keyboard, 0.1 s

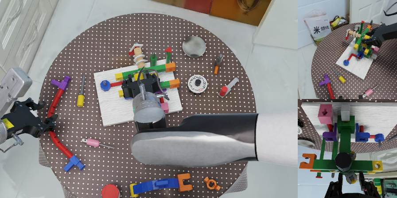R -23 927 365, -12 71 70, -98 3 -21, 35. L -232 889 268, 48 73 48, 71 0 -71, 35. Camera 1075, 0 95 32, 100 0 0

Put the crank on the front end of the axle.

R> d2 r9 s8
